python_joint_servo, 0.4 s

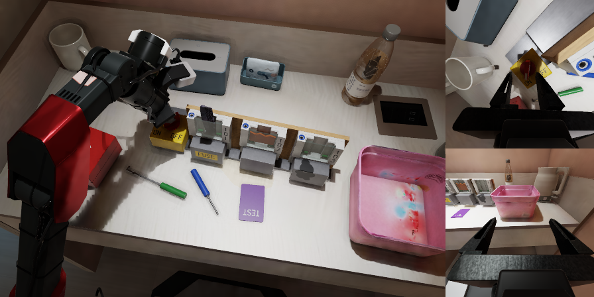R joints 2 2 -1 3 -2 0, 118 -331 103, 100 0 -2, 0 -100 -1, 101. L joints -18 132 -123 60 -4 32, 453 207 101, 40 -11 -91, -68 -70 -22, 42. Camera 46 -7 692, 49 10 -86, 21 -98 0
right.servo_j([0.027, 0.027, -0.022, 0.048, -0.034, -0.003])
right.gripper.move(0.101)
left.servo_j([-0.316, 2.297, -2.142, 1.047, -0.067, 0.557])
left.gripper.move(0.042)

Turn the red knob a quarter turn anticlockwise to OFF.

right.servo_j([0.093, 0.232, -0.136, -0.043, -0.095, 0.000])
right.gripper.move(0.095)
left.servo_j([-0.320, 2.344, -2.179, 1.080, -0.069, 0.564])
left.gripper.move(0.024)
